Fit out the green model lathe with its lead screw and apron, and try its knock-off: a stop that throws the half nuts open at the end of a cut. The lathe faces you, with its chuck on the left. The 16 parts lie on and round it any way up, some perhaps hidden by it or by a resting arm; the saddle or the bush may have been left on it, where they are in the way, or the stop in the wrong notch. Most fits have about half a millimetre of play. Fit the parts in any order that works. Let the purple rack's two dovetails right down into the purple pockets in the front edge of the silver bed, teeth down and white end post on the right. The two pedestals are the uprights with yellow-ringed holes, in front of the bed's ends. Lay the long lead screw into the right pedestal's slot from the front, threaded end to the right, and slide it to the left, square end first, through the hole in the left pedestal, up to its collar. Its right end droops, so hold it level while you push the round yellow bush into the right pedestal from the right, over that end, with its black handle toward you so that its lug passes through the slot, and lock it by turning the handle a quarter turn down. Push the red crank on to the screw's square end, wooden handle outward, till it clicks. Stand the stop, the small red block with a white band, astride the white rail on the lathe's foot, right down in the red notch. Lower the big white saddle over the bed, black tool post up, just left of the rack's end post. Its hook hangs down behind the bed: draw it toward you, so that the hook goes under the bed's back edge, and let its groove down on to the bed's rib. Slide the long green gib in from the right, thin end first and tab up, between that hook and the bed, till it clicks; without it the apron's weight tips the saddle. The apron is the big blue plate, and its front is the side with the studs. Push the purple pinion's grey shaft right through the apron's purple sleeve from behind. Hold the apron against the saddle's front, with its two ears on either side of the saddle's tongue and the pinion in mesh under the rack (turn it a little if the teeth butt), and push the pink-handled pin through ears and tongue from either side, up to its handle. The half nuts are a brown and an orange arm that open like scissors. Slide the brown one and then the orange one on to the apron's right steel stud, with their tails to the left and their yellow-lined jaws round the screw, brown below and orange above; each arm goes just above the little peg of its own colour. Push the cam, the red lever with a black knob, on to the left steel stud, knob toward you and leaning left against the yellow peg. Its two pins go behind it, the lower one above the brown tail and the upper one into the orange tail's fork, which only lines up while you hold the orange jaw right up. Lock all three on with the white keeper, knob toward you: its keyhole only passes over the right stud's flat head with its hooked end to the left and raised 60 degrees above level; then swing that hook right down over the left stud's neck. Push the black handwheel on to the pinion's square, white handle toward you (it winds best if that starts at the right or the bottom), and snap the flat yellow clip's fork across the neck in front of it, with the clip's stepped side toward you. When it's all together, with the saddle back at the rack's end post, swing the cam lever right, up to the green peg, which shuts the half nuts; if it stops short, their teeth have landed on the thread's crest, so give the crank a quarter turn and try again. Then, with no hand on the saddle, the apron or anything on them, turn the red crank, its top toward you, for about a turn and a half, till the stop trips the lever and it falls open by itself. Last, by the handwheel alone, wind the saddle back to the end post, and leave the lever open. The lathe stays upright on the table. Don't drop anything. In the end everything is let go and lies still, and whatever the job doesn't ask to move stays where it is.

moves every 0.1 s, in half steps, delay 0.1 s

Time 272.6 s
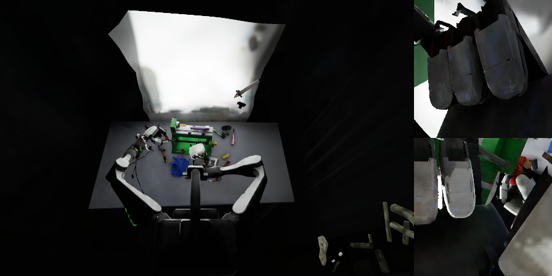C560 R494814396463593509510514401089 L445805427600503495505497600015

L506500498
hold
L496504500
L484508503500498506490
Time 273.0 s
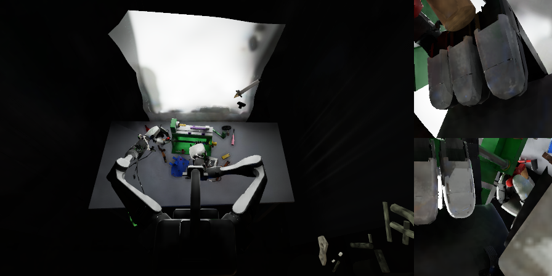C560 R494814396463593509510514401089 L448804426600500493507496600013

L480506504499496508491
L482506505500496506491
L484504505
L486502505
